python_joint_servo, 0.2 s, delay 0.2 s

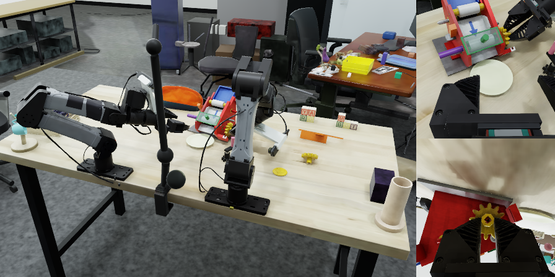R joints 1 101 56 -20 -42 105, 375 -117 46, 30 67 -68, -95 18 -24, 18. L joints -46 35 10 7 -7 -2, 227 50 134, 75 -59 -31, -62 -79 1, 92. Camera -879 -484 740, 81 31 -49, 36 -93 0
right.servo_j([0.010, 1.771, 0.981, -0.353, -0.733, 1.834])
right.gripper.move(0.018)
left.servo_j([-0.809, 0.606, 0.169, 0.129, -0.125, -0.039])
left.gripper.move(0.092)

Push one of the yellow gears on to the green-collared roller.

right.servo_j([0.039, 1.771, 0.981, -0.329, -0.715, 1.872])
right.gripper.move(0.001)
left.gripper.move(0.093)
